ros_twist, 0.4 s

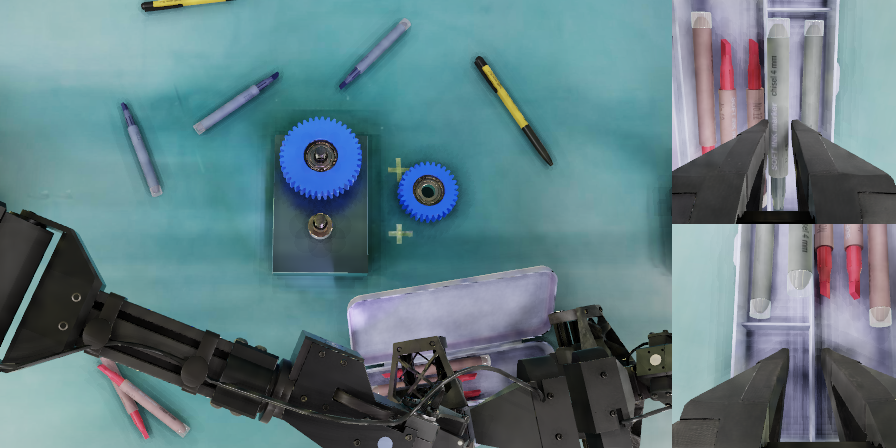R -173 -204 16, -13 67 -73, 98 19 -1, 16. L -193 -116 51, 4 -29 -96, -99 -16 1, 10. Camera -160 5 804, 21 -2 -98, 0 -100 2

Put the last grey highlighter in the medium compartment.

right_twist: {linear: {x: 0.000, y: -0.001, z: -0.001}, angular: {x: 0.00, y: 0.00, z: 0.00}}
right_gripper: {position: 0.016}
left_twist: {linear: {x: -0.002, y: 0.000, z: -0.020}, angular: {x: 0.00, y: 0.00, z: 0.00}}
left_gripper: {position: 0.000}
